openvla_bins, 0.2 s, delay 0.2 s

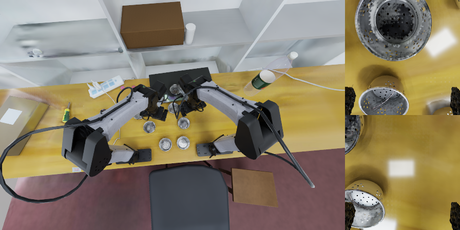R 106 -25 659, 3 35 94, 91 -40 12, 93. L -99 8 651, 0 34 94, 97 22 -8, 94. Camera 700, -2 -32 -95

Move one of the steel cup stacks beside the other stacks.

120 141 125 128 126 122 255 120 140 125 128 128 128 255
